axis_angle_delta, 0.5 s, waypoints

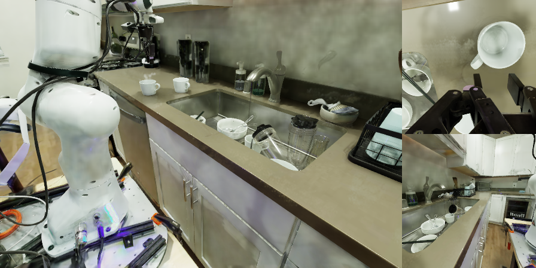R 446 495 183, 3 3 -100, 16 99 3, 38. Camera -27 -498 352, 55 67 -49, 77 -64 -1

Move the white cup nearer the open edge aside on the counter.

position: 1.7 2.6 0.0; rotation: -0.31 0.04 -0.95 1.6; gripper: 3.8
